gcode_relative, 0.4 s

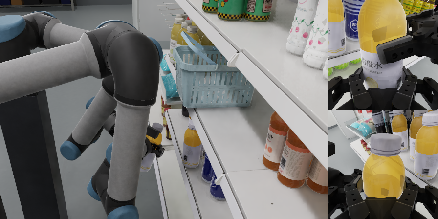R 448 145 -170, 37 82 -44, 82 -51 -26, 64. L 426 146 -224, 60 -66 -44, -63 -74 24, 62. Camera 358 -879 506, 12 88 -47, 99 -14 0

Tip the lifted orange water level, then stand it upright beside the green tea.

T1 G91 G1 X-3.6 Y-0.3 Z12.1 A1.6 B-9.9 C-0.1 S24.0
T2 G91 G1 X6.0 Y0.7 Z10.0 A1.6 B-10.1 C-0.2 S22.2
